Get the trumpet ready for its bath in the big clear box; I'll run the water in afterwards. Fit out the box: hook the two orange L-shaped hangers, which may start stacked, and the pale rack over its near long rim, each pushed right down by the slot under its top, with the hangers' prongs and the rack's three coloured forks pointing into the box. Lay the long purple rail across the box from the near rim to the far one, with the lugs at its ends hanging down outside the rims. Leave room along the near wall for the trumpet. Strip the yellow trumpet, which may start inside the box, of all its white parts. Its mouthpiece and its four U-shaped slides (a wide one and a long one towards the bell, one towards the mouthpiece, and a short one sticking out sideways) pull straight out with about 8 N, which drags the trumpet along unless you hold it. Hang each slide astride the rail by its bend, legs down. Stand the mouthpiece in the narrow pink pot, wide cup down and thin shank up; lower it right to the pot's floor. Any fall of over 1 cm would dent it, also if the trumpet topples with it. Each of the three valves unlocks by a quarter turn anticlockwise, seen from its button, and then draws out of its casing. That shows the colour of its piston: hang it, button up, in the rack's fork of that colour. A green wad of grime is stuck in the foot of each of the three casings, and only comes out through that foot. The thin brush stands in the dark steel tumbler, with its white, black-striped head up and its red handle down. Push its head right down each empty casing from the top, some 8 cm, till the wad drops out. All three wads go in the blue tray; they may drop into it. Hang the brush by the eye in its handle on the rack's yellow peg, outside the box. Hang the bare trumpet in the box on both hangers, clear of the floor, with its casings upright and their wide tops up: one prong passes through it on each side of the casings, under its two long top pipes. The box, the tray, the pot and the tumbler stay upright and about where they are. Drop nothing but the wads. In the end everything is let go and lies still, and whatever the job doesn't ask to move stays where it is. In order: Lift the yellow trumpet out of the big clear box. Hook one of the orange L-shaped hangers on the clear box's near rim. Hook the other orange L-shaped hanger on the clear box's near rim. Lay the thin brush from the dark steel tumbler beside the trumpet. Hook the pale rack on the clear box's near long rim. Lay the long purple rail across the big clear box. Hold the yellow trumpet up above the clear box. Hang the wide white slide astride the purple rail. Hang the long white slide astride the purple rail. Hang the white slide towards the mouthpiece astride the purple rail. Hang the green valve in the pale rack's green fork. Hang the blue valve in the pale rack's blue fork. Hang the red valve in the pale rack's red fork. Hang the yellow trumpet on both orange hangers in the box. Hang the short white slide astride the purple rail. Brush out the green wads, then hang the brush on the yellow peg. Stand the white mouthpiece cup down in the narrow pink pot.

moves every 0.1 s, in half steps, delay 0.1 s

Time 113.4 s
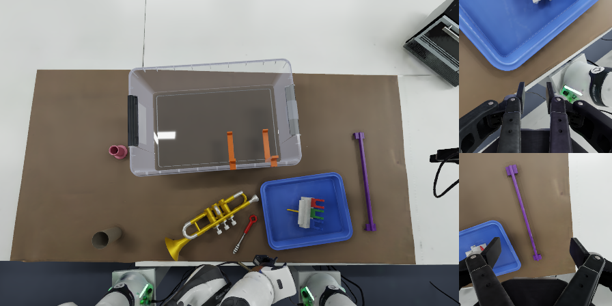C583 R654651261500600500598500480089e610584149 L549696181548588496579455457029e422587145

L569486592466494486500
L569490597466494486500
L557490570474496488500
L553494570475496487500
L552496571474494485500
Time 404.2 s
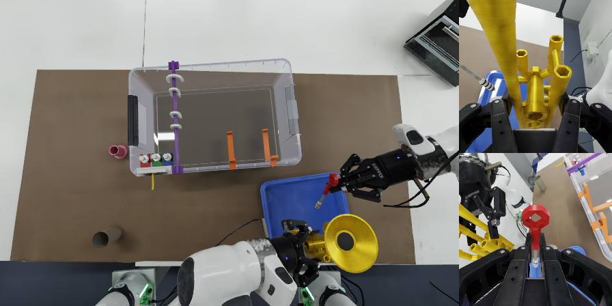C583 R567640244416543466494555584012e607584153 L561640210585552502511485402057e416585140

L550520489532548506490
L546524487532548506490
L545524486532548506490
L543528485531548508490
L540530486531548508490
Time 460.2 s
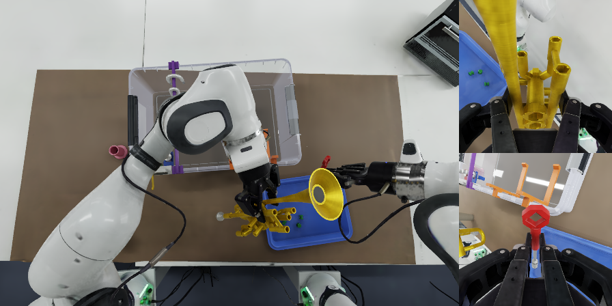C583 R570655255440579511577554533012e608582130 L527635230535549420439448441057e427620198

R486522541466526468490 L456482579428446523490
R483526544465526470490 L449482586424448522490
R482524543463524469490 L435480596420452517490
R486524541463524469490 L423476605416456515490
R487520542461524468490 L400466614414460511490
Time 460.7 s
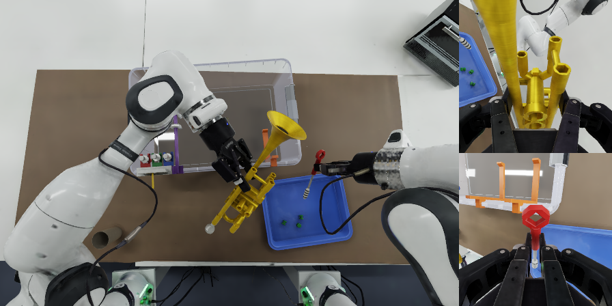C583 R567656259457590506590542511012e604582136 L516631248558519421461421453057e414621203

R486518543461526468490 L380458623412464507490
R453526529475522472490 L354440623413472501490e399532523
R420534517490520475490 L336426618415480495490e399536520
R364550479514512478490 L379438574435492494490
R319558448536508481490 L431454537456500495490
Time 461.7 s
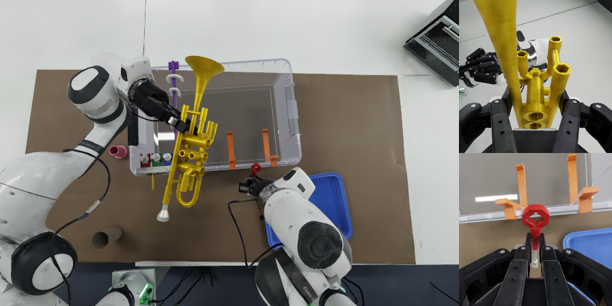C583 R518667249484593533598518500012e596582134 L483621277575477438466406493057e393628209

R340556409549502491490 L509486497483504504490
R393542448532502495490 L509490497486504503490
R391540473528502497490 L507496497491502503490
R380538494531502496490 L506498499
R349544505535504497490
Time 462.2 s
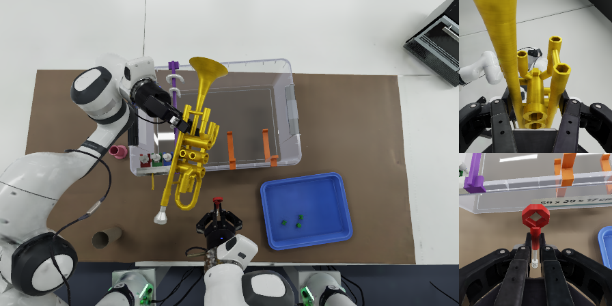C583 R492674230489579561599509506012e590583131 L484619276573474437467406500057e393628209

R322548507535504497490
R312548526534504498490
R309552541532504499490
R324558558527506498490
R340564568525508497490
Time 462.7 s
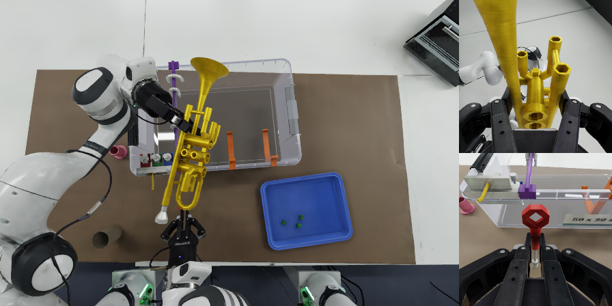C583 R465677228490557581599502511012e577589153 L484619276574474438467406501057e393628209

R368562572521508497490
R388556571518508497490
R427544555513508499490
R458534539507508500490
R481526526504508498490
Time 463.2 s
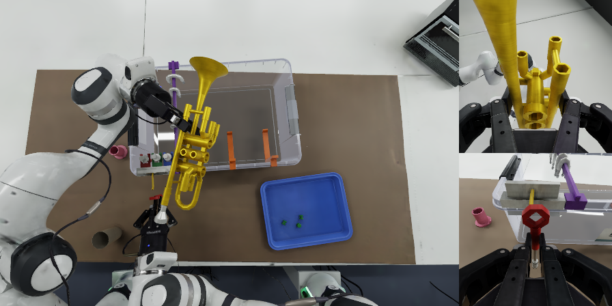C583 R444682236491547588599500510012e559604168 L484619276574474438467406501057e393628209

R493520519504506498490
R496520517504506498490
R497522515502506497490
R495524511
R493522510
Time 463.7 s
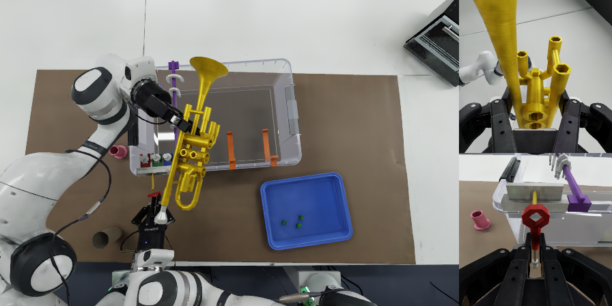C583 R443683238493546589600499508012e557606169 L484619276574474438467406501057e393628208

R494514506
R495506504
hold
R501492498
R504492498
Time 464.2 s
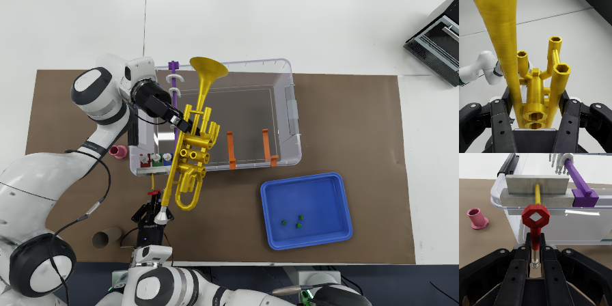C583 R442686239495546589600499507012e555609170 L484619276574474438467405501057e393628208

R505494496
R505496496
R505496496
R505496496
R505496496
R507496497
R507496497
R506496499
R507498497
R507500497
R506502499
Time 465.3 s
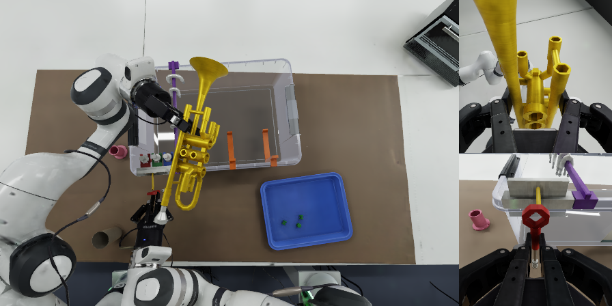C583 R442685239494546589600499507012e555609170 L484619276574474438467405501057e393628208

R504502500
R503502502
R503502502
R503502502
R503500502
R503500499
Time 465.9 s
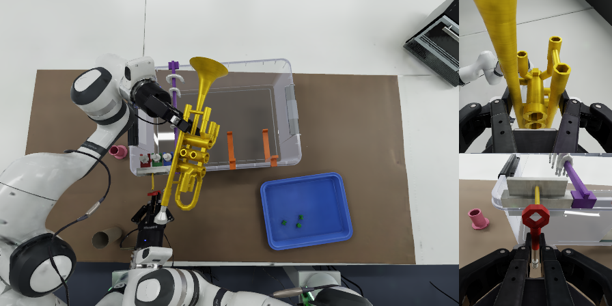C583 R442685239494545589600499507012e555609170 L484619276574474438468405501057e393628208

R501498506
R499500509
R499500509
R497502512
R495502516
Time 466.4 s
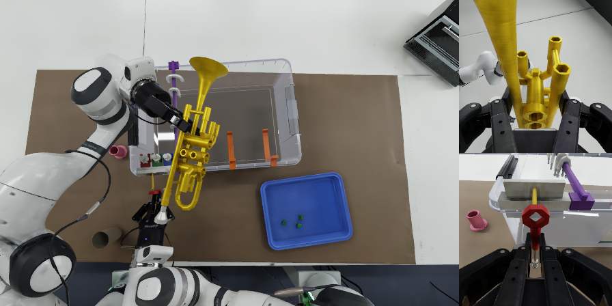C583 R443685240495545589600499506012e555608170 L484619276574474438467405501057e393628208

R492502516
R491502518
R487504520
R486504522
R485506526
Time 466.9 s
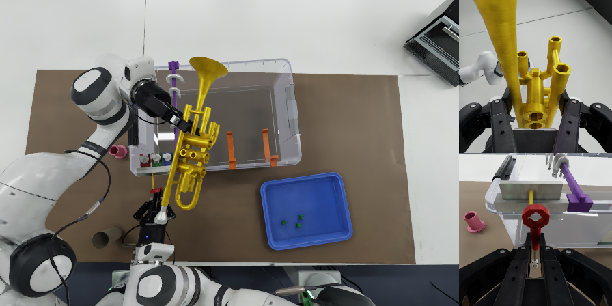C583 R444685241496545589600499506012e556608170 L484619276574474438467405501057e393628208

R486506534
R486508536
R487508539
R485510538
R486510536
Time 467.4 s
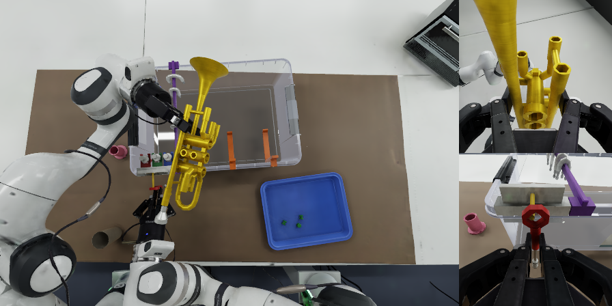C583 R443685244495546589600499507012e556609171 L484619276574474438467405501057e393628208

R488514537
R487516535
R483516530
R480514523
R480514520
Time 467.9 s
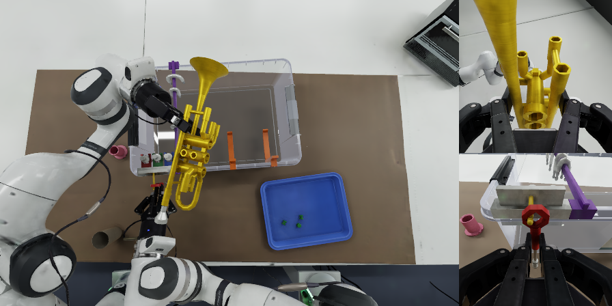C583 R444685246495546589600499506012e556609171 L484619276574474438467405501057e393628208

R480514520
R480514520
R480514520
R481514519
R481512511
R486508503
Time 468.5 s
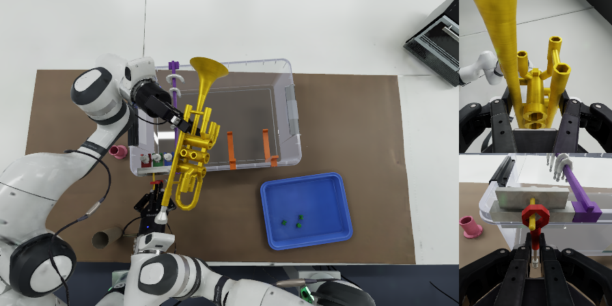C583 R443686248495545589600499506012e555610172 L484619276574474438468405501057e393628208

R491504496
R495502492
R495502490
R495502490
R495502490500498500521
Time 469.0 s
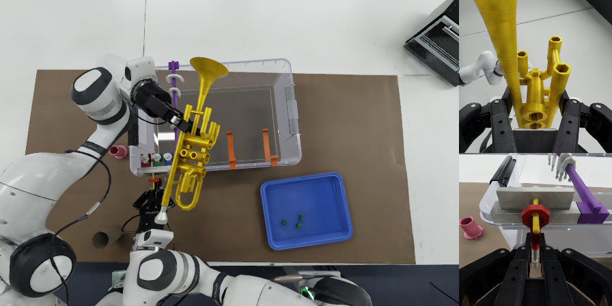C583 R442687250495545589600499506012e554612173 L484619276574474438468405501057e393628208

R497502491500498500520
R498502492500500500520
R502500497500500500513
R504494500
R507492504
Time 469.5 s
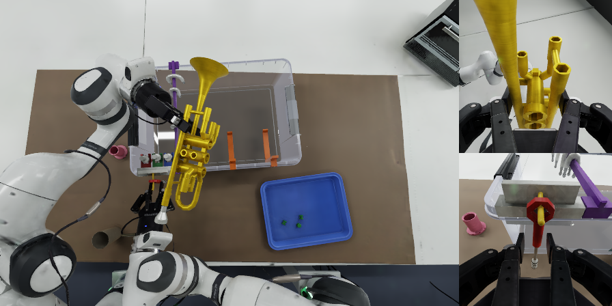C583 R441688248494546588600499508032e554612173 L484619276574474438468405501057e393628208

R507492504
R507492504
R507492504
R507492504
R507492504
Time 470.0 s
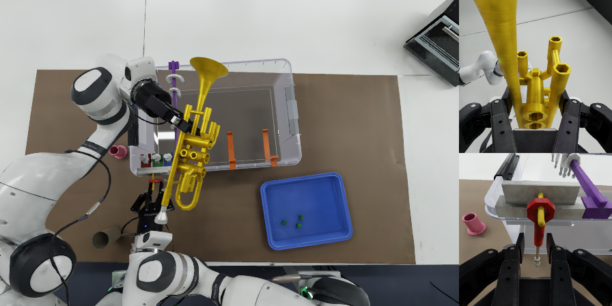C583 R441688248494546588600499508032e554612173 L484619276574474438468405501057e393628208

R509482479
R509470453
R513456428
R518448409503504499500
R534426403511508502500
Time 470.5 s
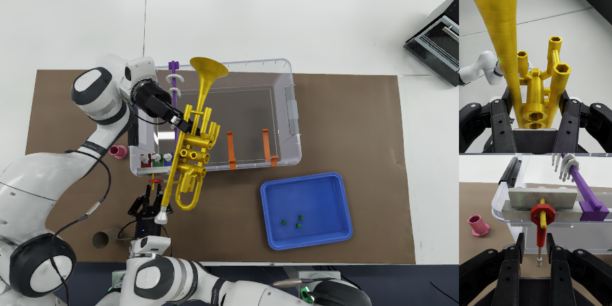C583 R440684244493546589600500508032e555610171 L484619276574474438468405501057e393628208

R546406403518514505500
R554392409526518507500
R557384411530520510500
R560382418531522511506
R561382423532522513506
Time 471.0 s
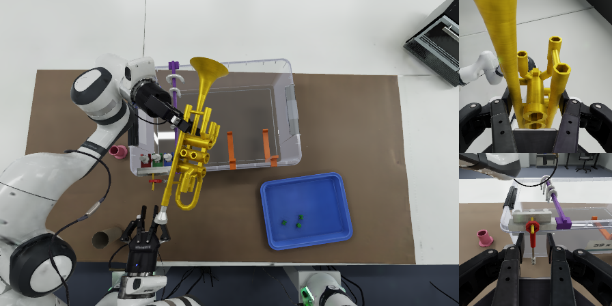C583 R445664229500532595600501500032e557602161 L484619276574474438468405500057e393628208

R563380436535524513511
R564380446538524515506
R565376466540524516508
R562372481542522515500
R561370501543520514500
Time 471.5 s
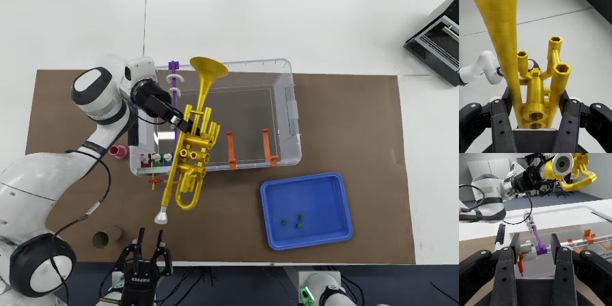C583 R455640219514510599599509485044e559597152 L484619276574474438468405500057e393628208

R562370514542520513500
R545412512528514511500
R525450506518506509500
R507480497510500507500
R500492493507500504500
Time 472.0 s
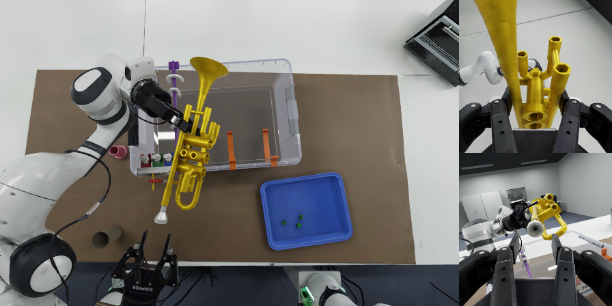C583 R464622222524493597596517477046e561595149 L484619276574474438468405500057e393628208

R498496492505498503500
R498498492
R499498494
R500500496
hold
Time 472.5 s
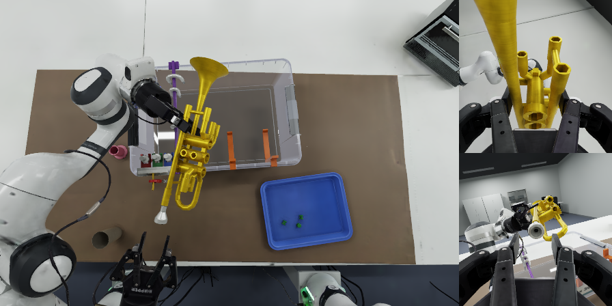C583 R463622221524492597596519478046e561595148 L484619276574474438468405500057e393628208

hold
hold
hold
hold
R503498499
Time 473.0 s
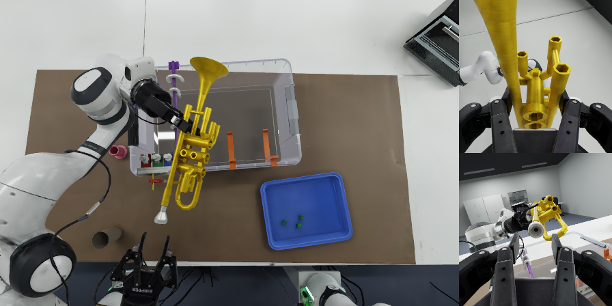C583 R463622221523491597596519479046e561595148 L484619276574474438468405500057e393628208

R503496499
hold
hold
hold
hold
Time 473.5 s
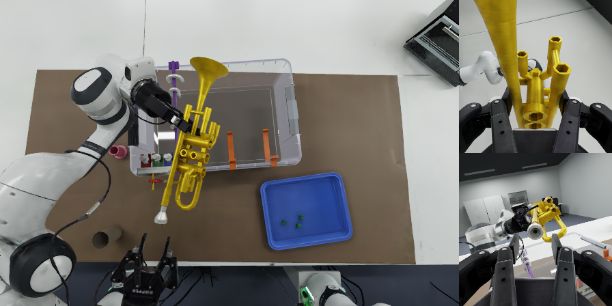C583 R464621220524490597596519479046e561595148 L484619276574474438468405500057e393628208

R501504503
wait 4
R501500517
R504498531
R503498533
R502496534
R499494531
R500494526
R498494518
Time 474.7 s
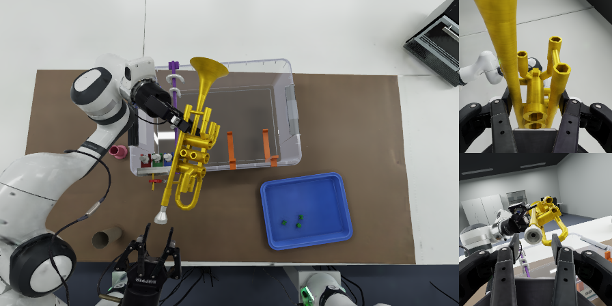C583 R466622226525491597596519478046e562595149 L484619276574474438468405500057e393628208

R496494517
R496494517
R497494519
R499494521
R498494518
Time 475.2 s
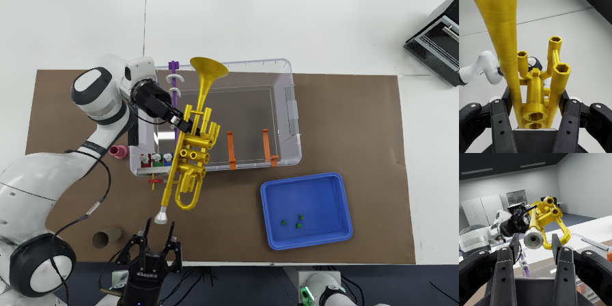C583 R466621229525491597595520477046e562594150 L484619276574474438468405500057e393628208

R497496512
R496496507
R493496503
R494496501
R494496501
R496496502
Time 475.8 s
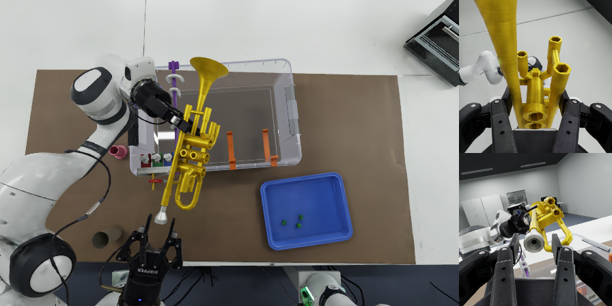C583 R466621230524491597595520478046e563594150 L484619276574474438468405500057e393628208

hold
hold
hold
R500500500500502500460
R498500499500502500460
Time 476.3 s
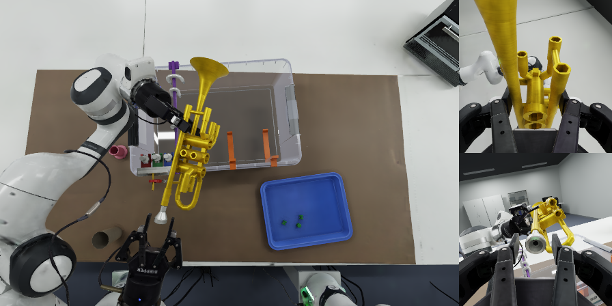C583 R466621231523491597596520479046e563594150 L484619276574474438468405500057e393628208

R498500499500502500460
R498500499500502500469
R498500499500502500473
R498500499500502500473
R498500499500502500473
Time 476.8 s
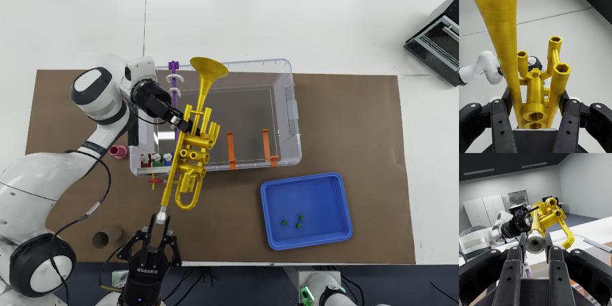C583 R466620231523491597596520479027e563594150 L484619276574474438467405500057e393628208

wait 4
R495502492 L501500506
R493502486500500500490 L501500510498498499490
R490502479 L502502516498496499490
R487504472498498499490 L500502522496494500490
R485504469 L502502527496492500490
R482506462498496499490 L501502532496490500490
R482506462 L503502533496490500490
R483506463 L503502535494490501490
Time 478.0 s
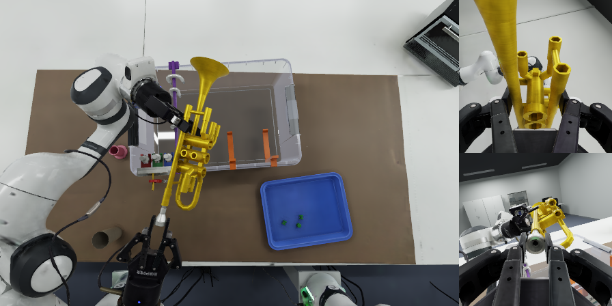C583 R466620229523490597596520479027e563594150 L484619276574475438468405500057e393628208

R485506469 L506502535493490500490
R490508479498496499490 L507500533493490500490
R493508486 L509500527494494498490
R497508491497500501490 L509498523497496498490
R500508496 L510496518497500498490
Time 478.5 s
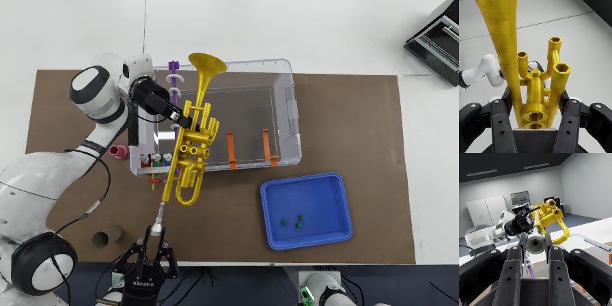C583 R464620224522490597596520481027e562594149 L484619279576475440468405499057e393629209

R502508497497504501490 L511496516497502498490
R502510497 L509496513498504499490
R500510496 L505498510498506499490
R498512496 L502500508498506499490
R497512498 L500502507
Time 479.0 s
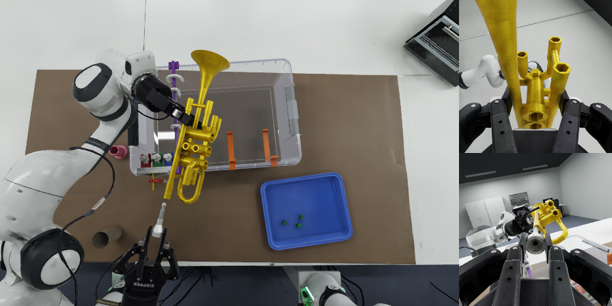C583 R465620224523489597596520479027e562594149 L485619280575475439467406499057e395632210

R497514498 L500502507
R497514498 L500502507
R497512498 L500500504
R498510499
R500508500
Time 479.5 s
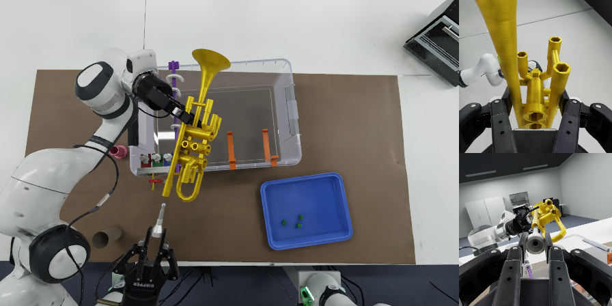C583 R464621224523490597596520480027e562595149 L485619281574474438467406500057e397635212

R502504501
hold
hold
hold
hold
